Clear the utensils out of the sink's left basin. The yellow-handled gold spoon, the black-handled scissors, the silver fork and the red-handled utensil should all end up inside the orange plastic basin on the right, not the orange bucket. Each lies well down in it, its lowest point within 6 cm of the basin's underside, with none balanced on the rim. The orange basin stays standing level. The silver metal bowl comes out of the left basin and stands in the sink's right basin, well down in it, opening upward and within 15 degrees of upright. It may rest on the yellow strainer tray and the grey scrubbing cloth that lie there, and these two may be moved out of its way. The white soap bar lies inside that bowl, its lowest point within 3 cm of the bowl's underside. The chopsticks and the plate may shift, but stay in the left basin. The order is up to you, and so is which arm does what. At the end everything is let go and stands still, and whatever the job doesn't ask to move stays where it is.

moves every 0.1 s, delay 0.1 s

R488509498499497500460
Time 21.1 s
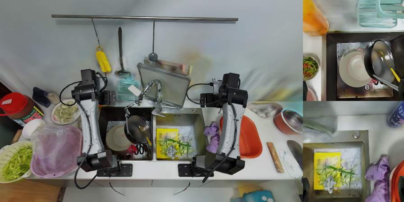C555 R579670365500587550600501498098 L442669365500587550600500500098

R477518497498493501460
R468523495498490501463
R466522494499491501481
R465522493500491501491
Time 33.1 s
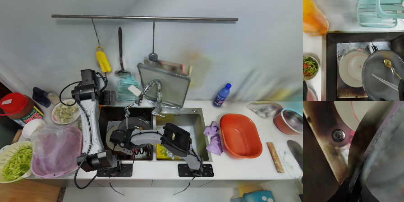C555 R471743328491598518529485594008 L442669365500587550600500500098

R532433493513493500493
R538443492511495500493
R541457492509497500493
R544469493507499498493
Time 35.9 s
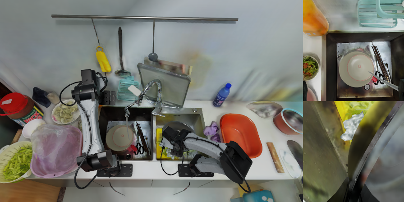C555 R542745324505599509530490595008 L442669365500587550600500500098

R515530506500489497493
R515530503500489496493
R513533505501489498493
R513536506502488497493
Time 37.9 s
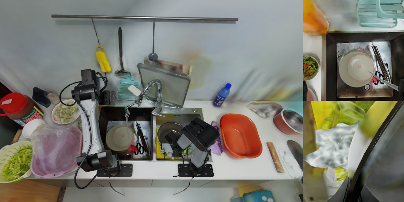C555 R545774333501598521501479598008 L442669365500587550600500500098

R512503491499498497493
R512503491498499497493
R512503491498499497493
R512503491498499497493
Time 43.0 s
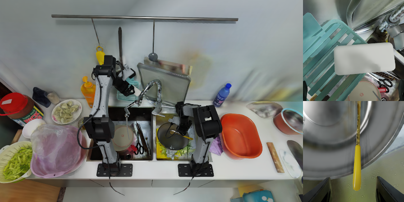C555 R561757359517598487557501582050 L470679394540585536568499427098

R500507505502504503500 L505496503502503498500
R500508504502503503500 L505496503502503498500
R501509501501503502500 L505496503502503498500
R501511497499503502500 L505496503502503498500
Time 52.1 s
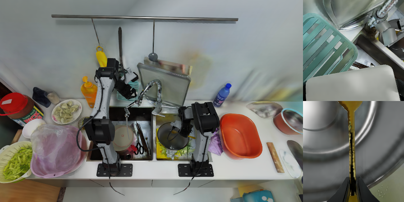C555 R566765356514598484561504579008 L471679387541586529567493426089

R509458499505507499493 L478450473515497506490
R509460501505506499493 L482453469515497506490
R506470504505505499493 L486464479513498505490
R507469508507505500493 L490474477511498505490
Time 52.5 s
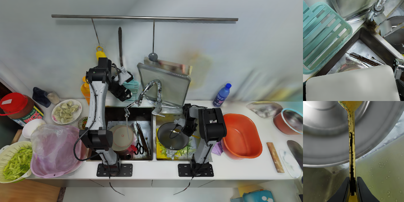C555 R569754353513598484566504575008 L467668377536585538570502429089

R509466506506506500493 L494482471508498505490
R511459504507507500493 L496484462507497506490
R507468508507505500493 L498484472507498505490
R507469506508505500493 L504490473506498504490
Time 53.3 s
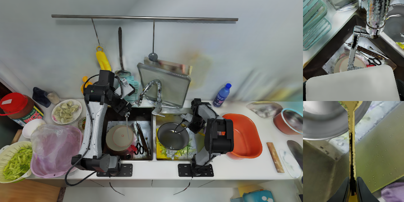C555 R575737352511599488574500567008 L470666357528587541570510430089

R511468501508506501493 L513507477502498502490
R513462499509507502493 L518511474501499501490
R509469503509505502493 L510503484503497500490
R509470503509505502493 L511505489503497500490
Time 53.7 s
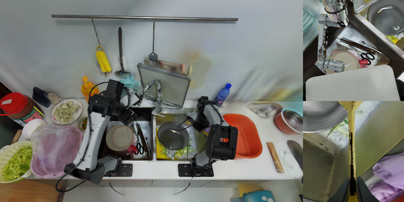C555 R580728351510599492580496560008 L476671345527589537568510427089

R510470499509505503493 L517512490502498500490
R514464497510506503493 L522518486500499500490
R509470501510504502493 L514510492501497500490
R510472500510504502493 L515511497502496499490
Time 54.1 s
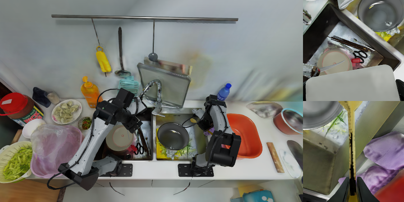C555 R585721349508600496584495553008 L482678340527591533565508425089

R512471497509505503493 L520515500502497499490
R516466495510507503493 L525521498500499499490
R510472499510504502493 L516513501
R510475498510503503493 L518514504501497499490
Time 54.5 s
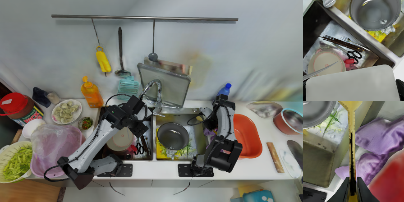C555 R590714347507600502589493545008 L489685337526592530564507423089

R512475496510504503493 L523518506502498500490
R517472495512506503493 L528525506500499500490
R510476498510503502493 L519518507
R510479498510503502493 L519517508501497500490
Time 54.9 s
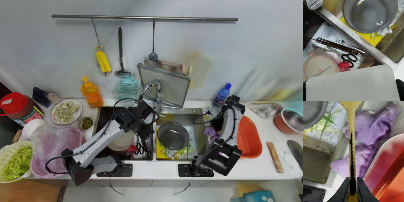C555 R597707344505600509593492536008 L497695336525593527563506422089

R513481497510504503493 L524518510502498500490
R518479494511506502493 L529525510501499501490
R511481498510503502493 L520519509
R511484498510503502493 L520519510
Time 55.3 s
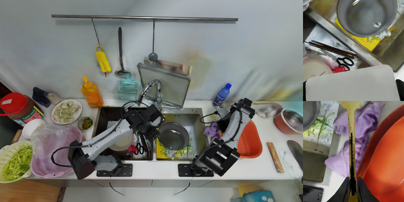C555 R604704342503599514596493527008 L504703337523594525562505422089

R514486497511504502493 L523520512502499499490
R519486495511506502493 L528527512
R512488499509503501493 L519520509
R514492501509503501493 L519519510501499501490
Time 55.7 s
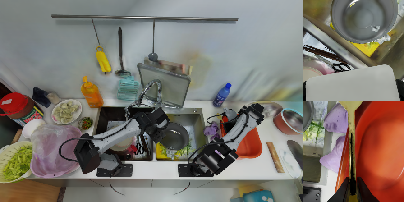C555 R610702338502598520598494517008 L511712339523594524562505422089

R518497501510504502493 L523520513
R523499499510506502493 L528528514
R514498501508503502493 L519521510
R513503502508503502493 L518521511501499500490
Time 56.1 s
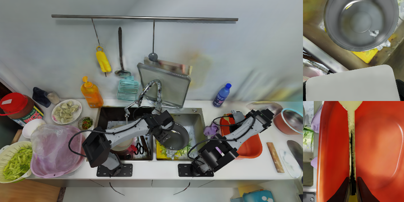C555 R617704336502597526600495509008 L518721341522595523562505422089

R517508502508504502493 L523522514
R520514499508506504493 L527530515501500500490
R510513499505503505493 L518522511
R504518501504502505493 L518522512
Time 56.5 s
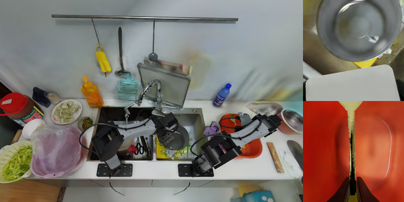C555 R624706335504595531600495502008 L524729343521595522562505422089

R504521503504501504493 L524522515502500497490
R505527501504503504493 L526530515
R501521501503502504493 L519522511
R498519501502501504493 L520521512
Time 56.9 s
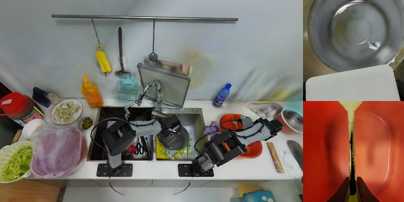C555 R629714335504595532600497497008 L529741346520596521562505422089

R499520502502501504493 L524523515502500497490
R500525502502501504493 L526531516501500497490
R497520501502501504493 L522520514
R496518502502501504493 L524517516502500495490
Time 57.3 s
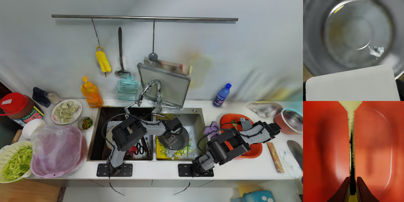C555 R630720335503595532600498496008 L532751347518596520562505422089

R496519502502501503493 L529518519502500493490
R497523502502501504493 L529527520501500494490
R494518502502501505493 L521521516500500496490
R494517502502501504493 L519522515501500495490
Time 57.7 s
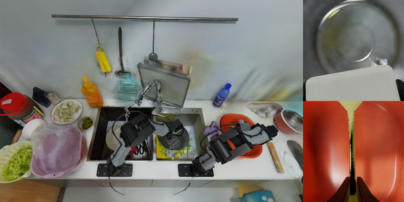C555 R631727334502595532600500496008 L536762349518596519562504421089

R495518503502501503493 L521522518502500493490
R494520502502501503493 L519526518501500494490
R493517502502501504493 L514523515500500496490
R492514502502501503493 L513517516501500496490
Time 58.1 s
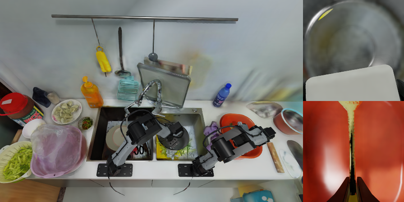C555 R632732335502595532600499495008 L538771350521596519562502421089

R493512502502501503493 L514512517502500495490
R492511502502501503493 L513512515502500495490
R493510502502501503493 L510512512501500496490
R493508502502501503493 L508511511501500497490
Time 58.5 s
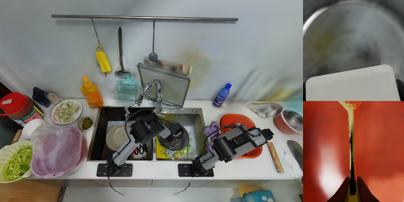C555 R632735334502595532600500495008 L540776352522595520562502422089

R493507502502500503493 L507510510
R493507502502500503493 L507510510
R493507502502500502493 L507511509
R493507502502500502493 L508509510
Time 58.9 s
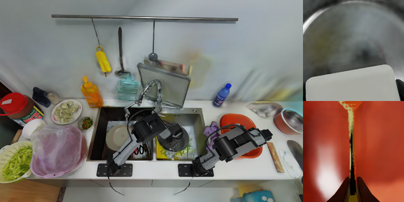C555 R632737334502595532600500495008 L539780352522596519562501422089

R493506502502500502493 L509505511502501497490
R493504502502500503493 L510502511502501497490
R493503502502500503493 L510500511502501497490
R494502502502500503493 L510499512502501497490
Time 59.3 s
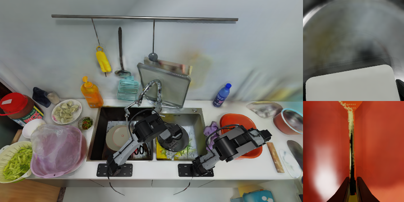C555 R632738334502595532600500495008 L539782351521596519562501422089

R494501502502500502493 L510498512502501496490
R494501502502500502493 L510498512502501496490
R494501503502500502493 L510498511502501497490
R494501503502500502493 L510498511502501497490
R494501502502500502493 L510498511502501497490
R494501503502500502493 L510499512502501497490
R494501503502500502493 L510498512502501497490
R494501503502500502493 L510498512502501497490
R494501503502500502493 L510498512502501497490
R494501503502500502493 L510498512502501497490
R494501502 L510498512502501497490
R496500502 L508498510502501497490
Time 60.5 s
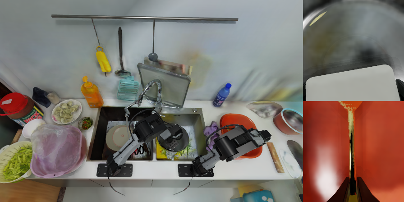C555 R631739334501595532600501495008 L540782352522596519562501422089

R498499502 L505498507
R499498501 L503499504
L502499503
R499498501 L502499503
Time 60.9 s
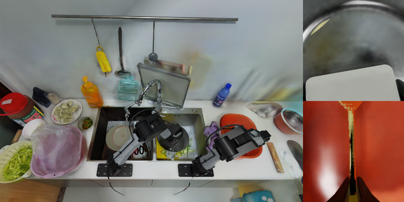C555 R630739335500594533600502495008 L541782354523595520562501421089

R499498501 L502499503
R499498501 L502499503
R499498501 L502499503
L502500502
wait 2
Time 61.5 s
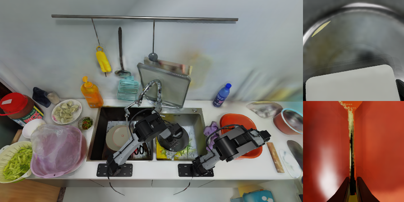C555 R630739335500594533600502494008 L542782354524595520562501421089

hold
hold
hold
hold
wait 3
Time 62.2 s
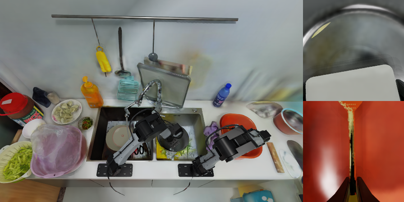C555 R630739335500594533600502494008 L542782354524595520562501421089

hold
R500500500500500500535 L500500500500500500514
R500500500500500500535 L500500500500500500510
R500500500500500500522 L500500500500500500509
hold
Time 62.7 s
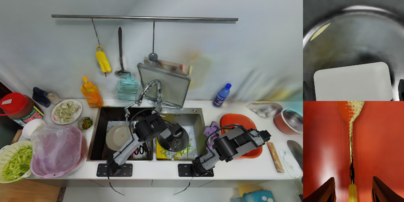C555 R630739335500594534600502494042 L542782354525595521562501421098

hold
hold
R501488499 L498489500
R501475500 L498479500
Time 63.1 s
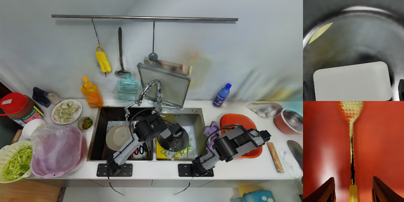C555 R629738335499594533600503494042 L542782354525595521562501421098

R503453503 L498458498
R509434507502500494500 L503436499502499498500
R504427509502499491500 L503420496505498496500
R497428511501498490500 L499419491507496497500
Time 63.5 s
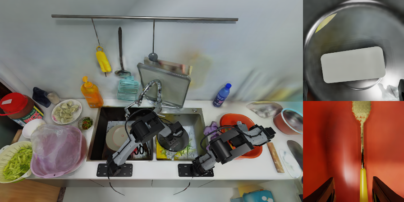C555 R627725334497595532600505494042 L540772353521596518562502421098

R482436514499496491500 L486425484507494499500
R473442514498496491500 L475433479506492501500
R469458511497496493500 L470444481505491501500
R470471509497497493500 L471453486505490500500
